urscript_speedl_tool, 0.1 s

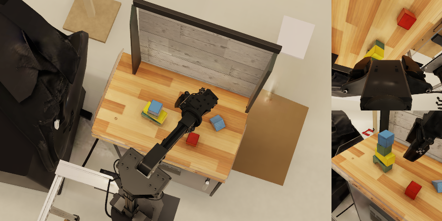R 38 1322 338, -35 93 -3, 13 2 -99, 51. Camera 1442, 0 97 26, 100 0 0

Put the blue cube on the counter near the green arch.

speedl(in_tool([-0.104, -0.027, -0.054, 0.52, -0.31, 1.32]), a=5)
rq_move(0)
